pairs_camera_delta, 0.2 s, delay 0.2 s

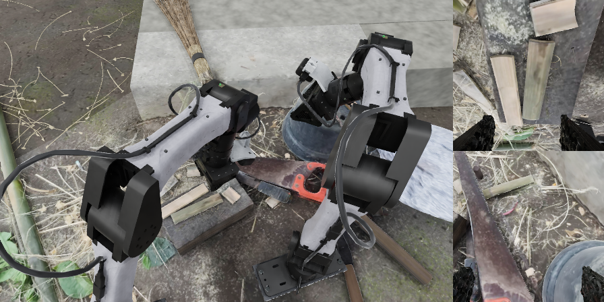R 184 -110 726, -57 15 81, 51 -70 50, 77. L -40 68 703, -18 61 77, 51 73 -46, 48. Camera 795, 0 -56 -83

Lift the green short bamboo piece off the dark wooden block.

R: position x=-42 y=+34 z=-31 rotation rx=+0.5 ry=-7.0 rz=-5.7 grip=+1 | L: position x=-1 y=+27 z=+21 rotation rx=-3.7 ry=-0.5 rz=+4.2 grip=-1
